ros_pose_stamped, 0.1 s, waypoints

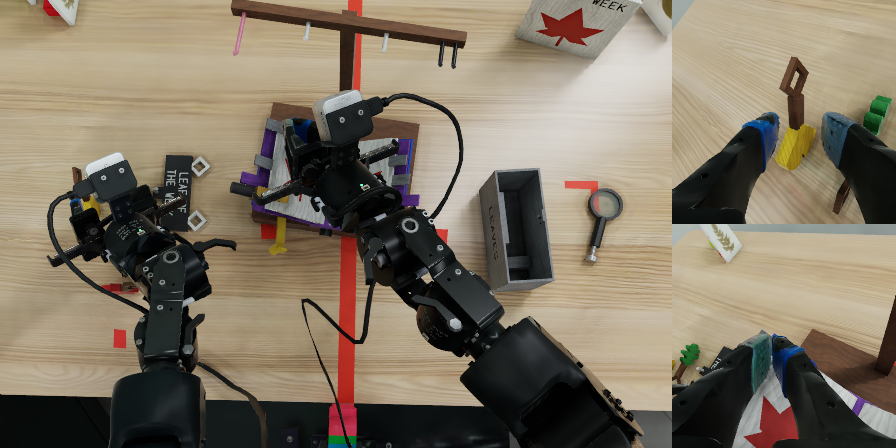R 389 60 150, 73 55 -40, 45 -83 -32, 0. L 332 307 48, 57 67 -48, 54 -74 -39, 28. Camera 132 7 822, 22 0 -98, 1 -100 0
right_pose: {position: {x: 0.3889, y: 0.0602, z: 0.1496}, orientation: {x: -0.827, y: -0.122, z: -0.482, w: 0.263}}
right_gripper: {position: 0.0000}
left_pose: {position: {x: 0.3319, y: 0.3075, z: 0.0484}, orientation: {x: -0.844, y: -0.172, z: -0.400, w: 0.314}}
left_gripper: {position: 0.0277}

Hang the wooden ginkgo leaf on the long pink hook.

right_pose: {position: {x: 0.3884, y: 0.0603, z: 0.1492}, orientation: {x: -0.829, y: -0.120, z: -0.480, w: 0.262}}
left_pose: {position: {x: 0.3393, y: 0.3179, z: 0.0456}, orientation: {x: -0.845, y: -0.178, z: -0.397, w: 0.311}}
left_gripper: {position: 0.0291}
